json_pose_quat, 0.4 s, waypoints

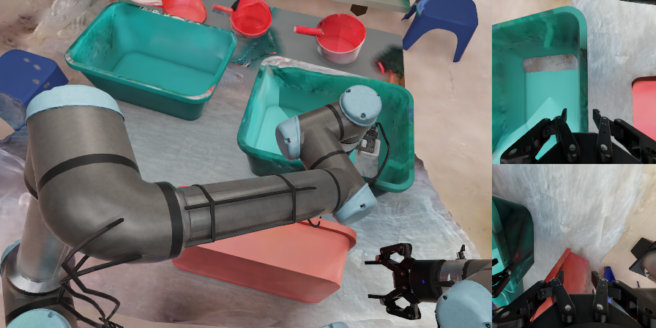R 286 -276 196, 14 48 -87, -92 -26 -29, 63. L 558 -141 177, 20 -1 -98, -98 2 -20, 60. Camera -6 1 956, 55 6 -84, 24 -97 9
{"right": {"position": [0.286, -0.276, 0.196], "rotation": [0.245, -0.790, 0.556, 0.083], "gripper": 0.063}, "left": {"position": [0.558, -0.141, 0.177], "rotation": [0.069, -0.696, 0.711, -0.074], "gripper": 0.060}}

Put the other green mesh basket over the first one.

{"right": {"rotation": [0.244, -0.790, 0.556, 0.084], "gripper": 0.062}, "left": {"position": [0.553, -0.141, 0.202], "rotation": [0.069, -0.695, 0.711, -0.075]}}
